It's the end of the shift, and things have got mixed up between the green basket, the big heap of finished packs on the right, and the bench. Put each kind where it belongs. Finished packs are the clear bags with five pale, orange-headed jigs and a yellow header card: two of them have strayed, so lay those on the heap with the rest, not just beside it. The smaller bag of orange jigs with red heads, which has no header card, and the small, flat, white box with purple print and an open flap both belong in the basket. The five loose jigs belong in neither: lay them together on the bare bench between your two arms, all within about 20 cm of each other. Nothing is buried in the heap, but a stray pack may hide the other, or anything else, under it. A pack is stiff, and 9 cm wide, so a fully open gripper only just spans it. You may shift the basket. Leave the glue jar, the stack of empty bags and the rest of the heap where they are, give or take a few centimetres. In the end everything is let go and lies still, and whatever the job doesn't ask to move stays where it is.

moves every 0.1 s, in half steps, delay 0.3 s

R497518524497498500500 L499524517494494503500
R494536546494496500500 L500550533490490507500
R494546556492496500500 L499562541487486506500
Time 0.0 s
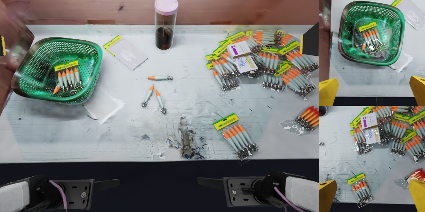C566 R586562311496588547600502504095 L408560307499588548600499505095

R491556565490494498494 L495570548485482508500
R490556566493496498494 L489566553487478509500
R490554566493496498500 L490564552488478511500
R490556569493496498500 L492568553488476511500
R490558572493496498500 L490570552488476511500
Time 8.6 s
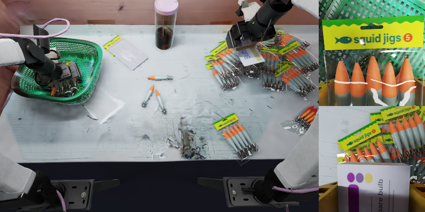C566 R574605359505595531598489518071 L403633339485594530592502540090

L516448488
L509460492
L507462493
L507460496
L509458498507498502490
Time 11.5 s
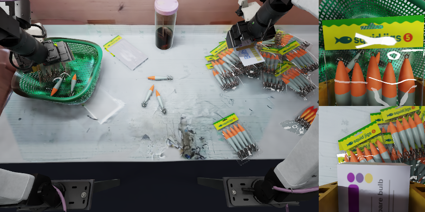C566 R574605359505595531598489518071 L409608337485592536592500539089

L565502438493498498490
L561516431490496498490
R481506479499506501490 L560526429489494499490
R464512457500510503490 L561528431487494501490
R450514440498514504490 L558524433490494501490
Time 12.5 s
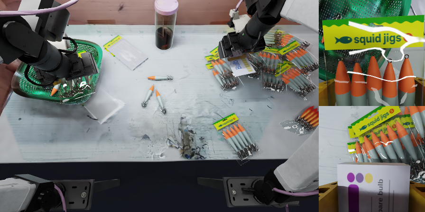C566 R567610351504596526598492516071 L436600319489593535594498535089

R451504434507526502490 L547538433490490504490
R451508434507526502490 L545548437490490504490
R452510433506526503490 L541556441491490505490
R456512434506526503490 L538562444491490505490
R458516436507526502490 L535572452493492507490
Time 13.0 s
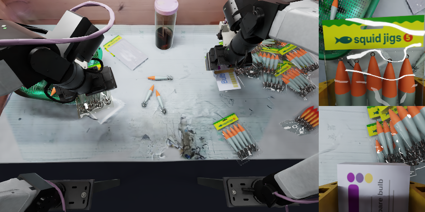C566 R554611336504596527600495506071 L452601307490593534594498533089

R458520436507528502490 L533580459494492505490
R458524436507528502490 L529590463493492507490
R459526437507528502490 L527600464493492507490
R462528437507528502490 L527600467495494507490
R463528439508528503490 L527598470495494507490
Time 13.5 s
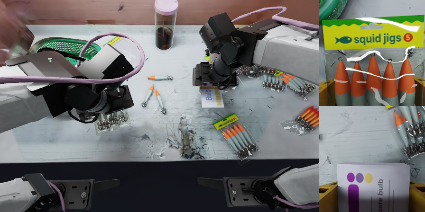C566 R542616322504596527600497495071 L462609297491594532594498534089

R467534443508526503490 L514600479497494506490
R473536452510524502490 L501596489497494506490
R485526468508522500490 L489580494498494507490
R496530484509516498490 L487562495498496507490
R507534496507514496490 L486548497498498507490
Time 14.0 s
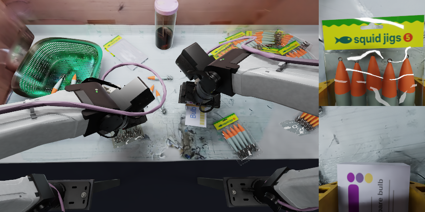C566 R532623309504596526599499485071 L470624292491595531594498534089

R514544498506510495490 L482546495497498508490
R514546495502506493490 L478546490494498511490
R513542494502504493490 L475546487492498512490
R512530495502502493490 L474540486492500512490
R513526494502502493490 L474536483492500512490
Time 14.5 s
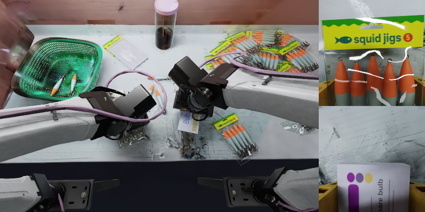C566 R529628307504596528598503478071 L472630293493594532593495536089

R513528494500502492490 L474534483492500512490
R516534491500502492490 L474532483492500512490
R517536490499502490490 L471534483494500514490
R517532490499502490490 L475528485492500512490
R516524491500502492490 L483516491497500508514
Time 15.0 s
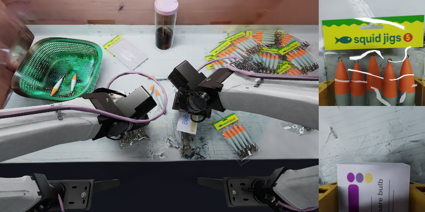C566 R528631307503596529597504478071 L472632293493594532593495536089

R516520491500502492490 L493504498498500504506
R517516490500502492490 L497500500500500503505
R517516490499502490490
R519516488499502490490
R519516488499502490490
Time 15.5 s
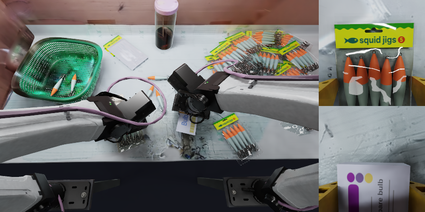C566 R528634307503596529597504478071 L469636291488595530593500536093

R517514490499502490519
R510508493499502493519
R506502497500502497517
hold
hold
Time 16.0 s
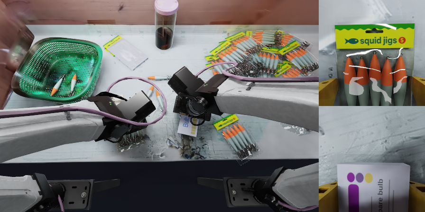C566 R530635306505596529597501477071 L469636291488595530593501536093

hold
hold
hold
hold
hold
L501470501
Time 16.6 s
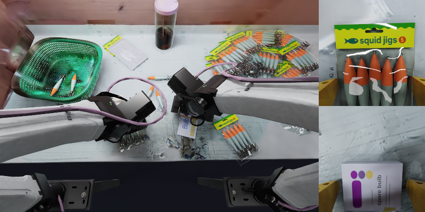C566 R530636306507595530597500476088 L468636291487595529593502536093

L501440501
L490418509500504497460
L477404516500508494460
L461404519499512496462
R497468500 L441404524494518497483
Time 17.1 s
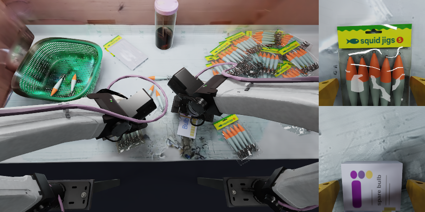C566 R530636306507595529597500476088 L469632291486595528593503536085

R497438500 L429404529490526498491
R473422494499492499506 L425412530489530497500
R446414495500486497506 L432424529490534495500
R426442484499480493500 L438444524490536495500
R425470471495478488500 L442458526490536495500
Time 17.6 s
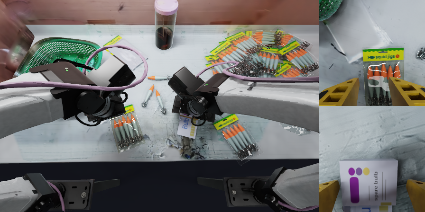C566 R531633306508596529597499477089 L458614299488595529594502533039

R432496467492478483500 L446462530495534494500
R434506469492478480500 L447468534496532493500
R428502474495478483500 L446476538498532491500
R426496478498480486500 L446484541498532491500
R425496479499480484500 L446492544499532493500
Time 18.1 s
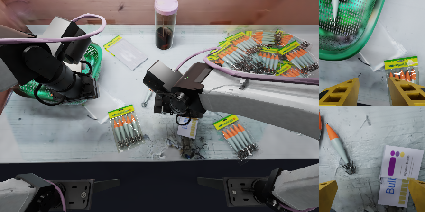C566 R516623303504595530599499490093 L443605305491597523597504523039

R426498478499478484500 L447494548499532493500
R429500478498478483500 L448492547500532492500
R430502477499476482500 L447492551502530493500
R430500477499476482500 L444492551502530493500
R432502476501474480500 L444494551502530493500
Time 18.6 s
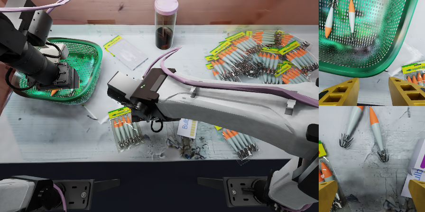C566 R498622298505595530600493505093 L429603312494598519599503512039

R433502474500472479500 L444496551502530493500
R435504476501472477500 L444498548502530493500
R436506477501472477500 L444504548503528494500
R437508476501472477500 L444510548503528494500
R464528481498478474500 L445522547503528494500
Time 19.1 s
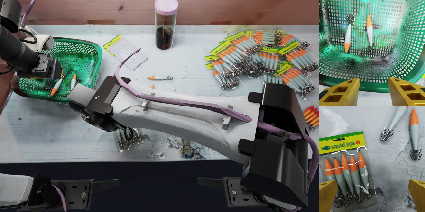C566 R480621294505595531597488520093 L414603320497599515600503501039

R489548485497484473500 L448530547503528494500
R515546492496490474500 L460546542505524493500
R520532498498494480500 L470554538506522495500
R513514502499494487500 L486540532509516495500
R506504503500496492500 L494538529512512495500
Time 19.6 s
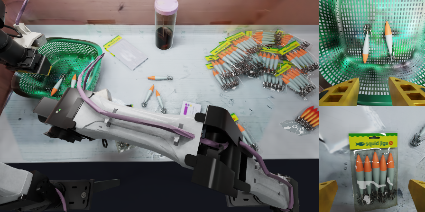C566 R465623290506594533593482533093 L400608328499599512599502489039

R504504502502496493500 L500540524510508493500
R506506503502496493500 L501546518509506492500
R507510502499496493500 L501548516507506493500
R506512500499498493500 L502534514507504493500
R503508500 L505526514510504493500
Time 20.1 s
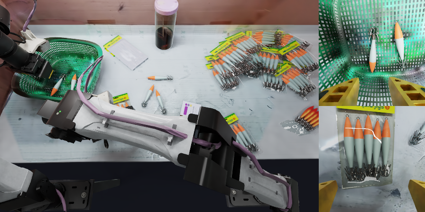C566 R467626289511594532591478534093 L396616331500599510598502481039

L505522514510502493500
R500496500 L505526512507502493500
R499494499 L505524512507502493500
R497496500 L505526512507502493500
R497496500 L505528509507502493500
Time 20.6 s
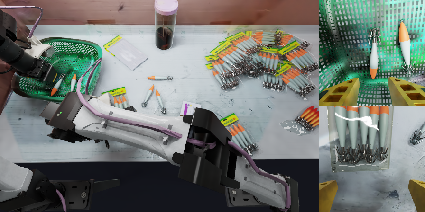C566 R468628289515594532590474535093 L395622331500599510598502480039

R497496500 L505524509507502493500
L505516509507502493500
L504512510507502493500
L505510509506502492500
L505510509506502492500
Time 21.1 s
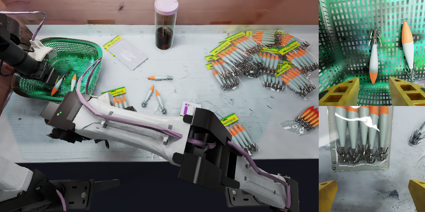C566 R468628289515594532590474535093 L395625331500599511598502480039

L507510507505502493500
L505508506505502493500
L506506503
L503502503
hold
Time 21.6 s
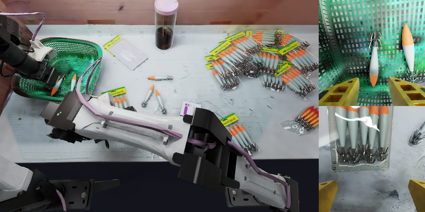C566 R468628289515594532590474535093 L395626332502599512598501480039

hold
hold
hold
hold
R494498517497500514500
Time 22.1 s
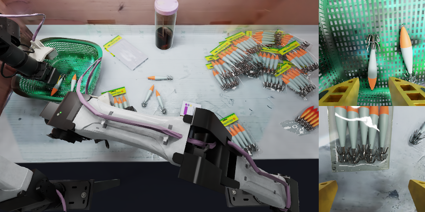C566 R468628289515594532590474535093 L396627333504599514598499479039

R488500535493502525500
R483498550490504536500
R473486568488506546500
R464480576489506553500
R460480569490502555500
R463484542491498543500
R460484534494496541500
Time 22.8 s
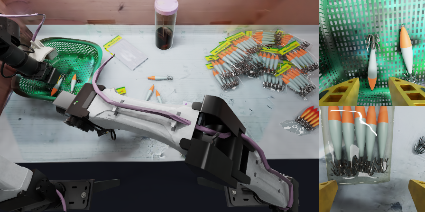C566 R468630296505596528593486533093 L396627333504599514598499479039

R462482532494496538500
R469480531494496535500
R472476531497498532500
R479474527497498527500
R480474523499498525500
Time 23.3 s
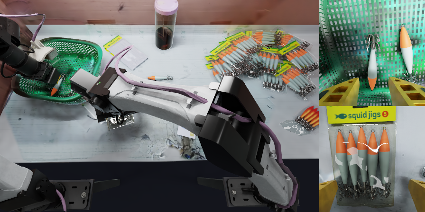C566 R465631304486596524595506531093 L396627333504599514598499479039

R481476520497498524500
R483476523497498524500
R483476526499498525500
R486476523499498523500
R486474518501498518500
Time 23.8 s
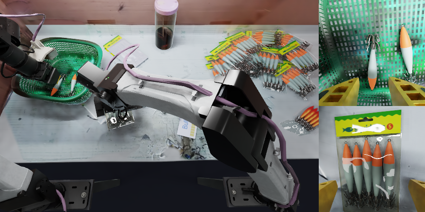C566 R463632308477595522594516530093 L396627333504599514598499479039

R485472513501496516500
R487472509502496514500
R490472509501496513500
R491474508502498511500
R493474507502498511500
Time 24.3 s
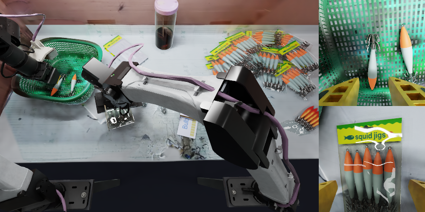C566 R462632310472594521593521530093 L396627333504599514598499479039

R494476508501498510500
R495484507501498507500
R497494506
hold
R500504497
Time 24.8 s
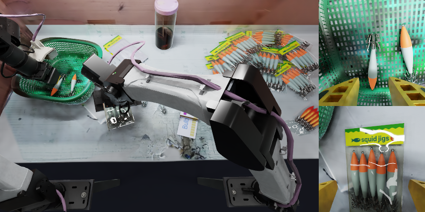C566 R461629311468592522592525531093 L396627333504599514598499479039

R500506497
R500506497
R500506497
R500506497
R501504499
R501504499
R501504499
R501504499
R500514503497502497500 L498518491500504500500
R497522506494504497500 L495534483501508501500
R496530504494504497500 L494550478499508501500
R496542501 L494554478499508501500
R500550500496502496500 L493544493501506501500
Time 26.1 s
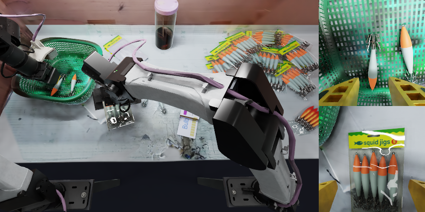C566 R461628311466592522591526531093 L396627333504599514598499478039

R500554500 L496540498
R501558499496502496500 L497536500
R503562497496502496500 L497532497
R500560497494502497500 L499524496
R500556497494502497500 L499518493
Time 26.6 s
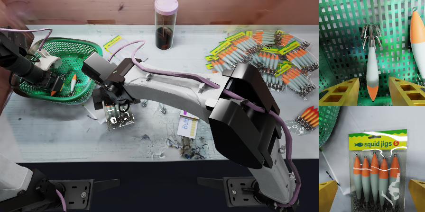C566 R460629312466591522591527531093 L395635330504599513597499475039

R490542495494502497500 L499514493499500499461
R485534492496502496500 L500512492499500499461
R479530492497504494500 L501512489499500499484
R475524490497504494500 L501512489499500499485
R477526486499504487500 L501512489499500499485
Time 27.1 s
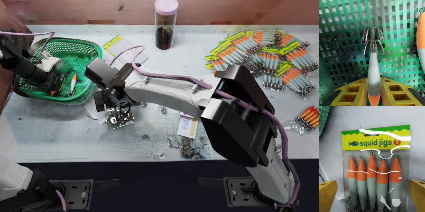C566 R460634312466592521591526531093 L395637331503599514597500475016

R480530483501502480500 L501512489497500500485
R487538485503502476500 L501482489
R496542484503504470500 L503452489
R508542485501504475500 L502450490
R512542486501504475500 L514424495
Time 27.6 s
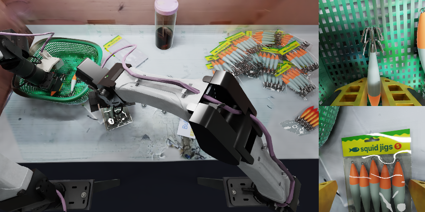C566 R454634312469592523592523532094 L395637331504599515597500475016

R515542487501504475500 L522400504
R509540492501504475500 L534380510507500502490
R512538492501504477500 L528400510507500502490
R515540489501504475500 L537416505
R519542488503504473500 L541432498
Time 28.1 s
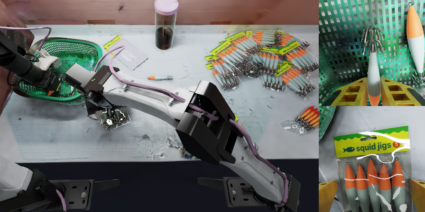C566 R453636311478594526594513532094 L396631329504599511597498475016

R519538491501504477500 L534444496
R529538490499504482500 L523448501506498500490
R527534489498504486460 L508454503507496502490
R523530493499504487460 L504458504508496503490
R519526494499504490460 L503462506510496502490
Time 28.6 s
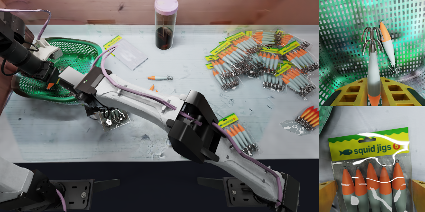C566 R452637312485595528594505533094 L402622330505599510596498473016

R519526494499504490460 L501462507510496502490
R519526494498504489460 L501466507510498502490
R520500492498504489490 L501478507
R519472494499504490490 L501492504
R525454501499502493490
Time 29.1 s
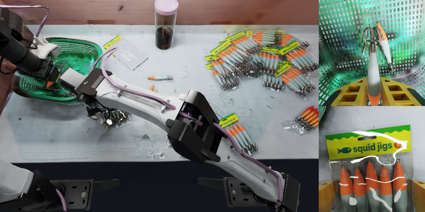C566 R453638311486595528594504532091 L403620330504599511597499474016

R525448507
R529450511
R525436513
R516420521504502507490
R508424520505500509490
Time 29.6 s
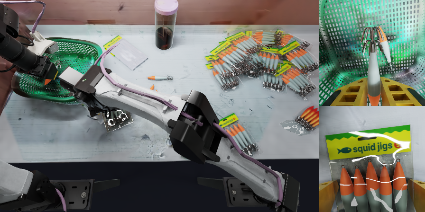C566 R457637310492596526595499532091 L403617330504599514597500475016

R508432517505500509490
R505440514505498509490
R506442513505498509490
R505440517505498509490
R506442519505498509490
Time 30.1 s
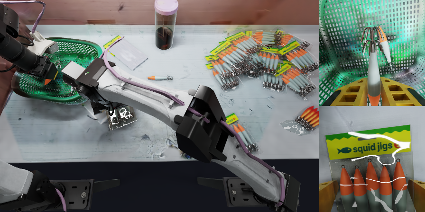C566 R461632311495597526595497530091 L403617330504599514597500475016

R503444519505498509490
R501446516505498509490
R498450513505498509490
R497454511505498509490
R498454510505498509490
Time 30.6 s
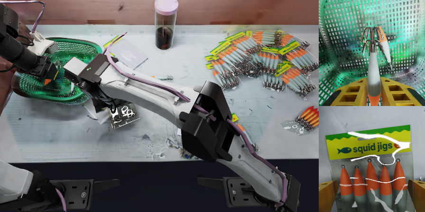C566 R463630312495597526595497531091 L403617330504599514597500475016

R495454510505498509490
R494454511505500509490
R494458511505500509490
R492468510504500507490
R495480507
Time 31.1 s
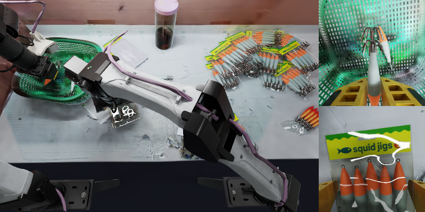C566 R464629312495597526595497531091 L403617330504599514597500475016

R497494503
hold
R500506497
R500506497
R500506497
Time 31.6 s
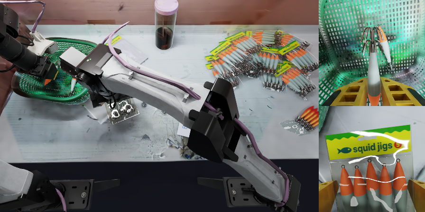C566 R463623314491595528595500531091 L403617330504599514597500475016

R500506497
R499504499
R499504499
R499504499
R499504499
R499504499
R521502508 L510478499
R543498518 L520454498
R569492529 L545442499500498500490
R576476542503500506490 L568438500
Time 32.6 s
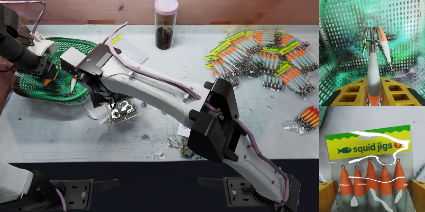C566 R463623313491596528595499531091 L403617330504599514597500475016

R568466549507500510490 L577444495501494501490
R563468545507498510490 L581444491501490501490
R560476540505496509490 L577442492504488502490
R562484536504496507490 L574442495507486502490
R566488534503496506490 L577450495508486500490
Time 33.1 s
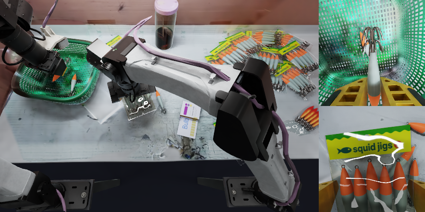C566 R479622318495596526596497529091 L414612331505599511596498473016

R569484537503496506490 L578456497508486500490
R568482536503494506490 L577460498508488500490
R569482534504494504490 L578464499508488500490
R571484533504494504490 L579468501508486500490
R569486532504494504490 L576476501507486502490
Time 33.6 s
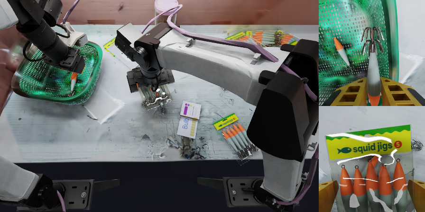C566 R494620326494596527596498528091 L432608330504599510597498474016

R571486533501494504490 L575492502507486502490
R572486535501494504490 L573510503504486502490
R569488532503494503490 L568524503501486501490
R569490529503494503490 L563540507501486501490
R571490527503494503490 L560546513506486500490
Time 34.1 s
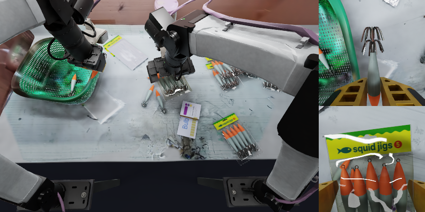C566 R508617332493596528596499528091 L448605329504599513597499476016

R568488530501494504490 L556548514508486500490
R571488530501494504490 L549560512507488502490
R569490529501492504490 L542572508504488502490
R570490526503492503490 L536580507504488502490
R570490526503492503490 L535582509504490502490
